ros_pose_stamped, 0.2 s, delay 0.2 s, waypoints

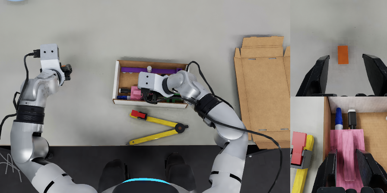R 334 19 42, 2 65 -76, 100 -5 -2, 26. L 398 275 78, 58 7 -81, 12 -99 0, 45. Camera 60 6 938, 28 1 -96, 3 -100 0
right_pose: {position: {x: 0.3342, y: 0.0188, z: 0.0422}, orientation: {x: -0.682, y: -0.645, z: -0.244, w: 0.246}}
right_gripper: {position: 0.0255}
left_pose: {position: {x: 0.3979, y: 0.2752, z: 0.0785}, orientation: {x: -0.950, y: -0.057, z: -0.307, w: 0.019}}
left_gripper: {position: 0.0449}

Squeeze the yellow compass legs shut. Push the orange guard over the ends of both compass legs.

right_pose: {position: {x: 0.3239, y: 0.0141, z: 0.0769}, orientation: {x: -0.679, y: -0.646, z: -0.243, w: 0.248}}
right_gripper: {position: 0.0655}
left_pose: {position: {x: 0.3983, y: 0.2758, z: 0.0778}, orientation: {x: -0.950, y: -0.052, z: -0.308, w: 0.016}}
left_gripper: {position: 0.0447}
